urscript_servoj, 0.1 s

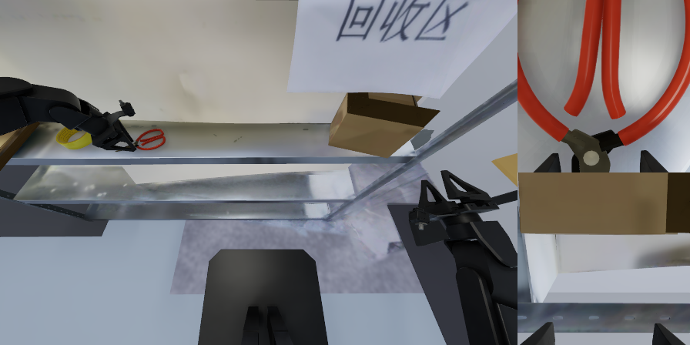R joints 31 20 -31 -110 59 -2 -22, 406 -423 76, 100 4 3, -3 1 100, 51. L joints 71 -61 -92 60 64 -52 -41, 566 447 17, 13 -22 -97, -83 -56 2, 40. Torso joints 60. Base. Camera 219 24 436, 50 0 -87, 0 -100 0
servoj([0.5349, 0.3437, -0.5370, -1.9142, 1.0341, -0.0287, -0.3887]) # right
rq_move(126) # right
servoj([1.2351, -1.0724, -1.6029, 1.0505, 1.1138, -0.9145, -0.7191]) # left
rq_move(153) # left
set_torso([0.060])
set_base([0.000, 0.000, 0.0000])

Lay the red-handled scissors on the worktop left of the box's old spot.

rq_move(127) # right
servoj([1.2876, -1.1214, -1.6029, 1.1335, 1.1897, -0.9128, -0.8146]) # left
rq_move(152) # left
set_base([0.000, 0.000, -0.0014])
